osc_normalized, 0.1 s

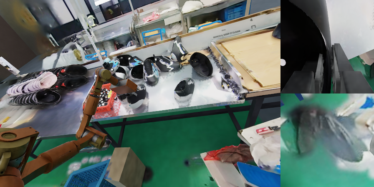R 514 -426 -284, 32 2 -95, 3 -100 -1, 84. L 792 551 127, 36 -19 -91, 8 -97 24, 5. Base. Head 36 46. Camera 329 21 675, 55 56 -62, 48 -82 -32

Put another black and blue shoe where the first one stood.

[0.000, 0.000, 0.000, 0.000, 0.000, 0.000, -0.99, 0.014, -0.009, 0.002, -0.003, -0.014, -0.007, 1.00, 0.000, 0.000, 0.000, 0.000, 0.000]
